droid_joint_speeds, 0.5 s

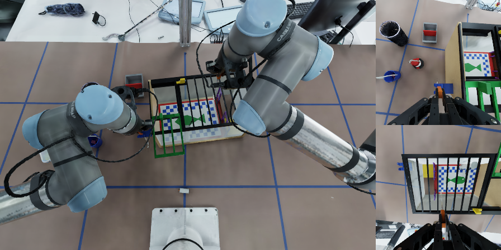R joints 45 -45 104 -103 106 231, 576 -135 283, 31 4 -95, -12 99 0, 12. L joints -30 -121 -118 -77 -102 -77, 398 161 182, 16 0 -99, 13 -99 2, 12. Camera 186 -8 796, 35 -2 -94, -1 -100 1

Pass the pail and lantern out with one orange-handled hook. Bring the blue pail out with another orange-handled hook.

[0.00, 0.00, 0.00, 0.00, 0.00, 0.00, 1.00, 0.00, 0.00, -0.01, 0.01, 0.00, 0.00, 0.69]
